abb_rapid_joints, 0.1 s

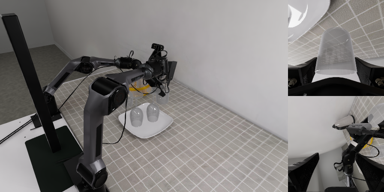R joints 12 102 -93 76 46 19, 461 -42 329, 51 82 -26, -34 -9 -94, 99. L joints -28 138 -126 -17 39 18, 552 -28 111, 51 -48 -72, 62 78 -8, 80. Camera -98 -715 684, 50 67 -54, 80 -60 1
T_ROB_R: MoveAbsJ [11.6,102.1,-92.5,76.0,46.1,19.5], vmax, fine, tool0;
T_ROB_R: g_MoveTo 98.7;
T_ROB_L: MoveAbsJ [-28.3,138.5,-126.1,-17.2,39.3,18.5], vmax, fine, tool0;
T_ROB_L: g_MoveTo 79.8;

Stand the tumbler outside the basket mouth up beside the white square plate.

T_ROB_R: MoveAbsJ [12.5,103.4,-94.0,74.7,45.9,16.8], vmax, fine, tool0;
T_ROB_R: g_MoveTo 99.5;
T_ROB_L: MoveAbsJ [-28.7,139.7,-125.4,-14.8,36.5,20.9], vmax, fine, tool0;
T_ROB_L: g_MoveTo 74.1;
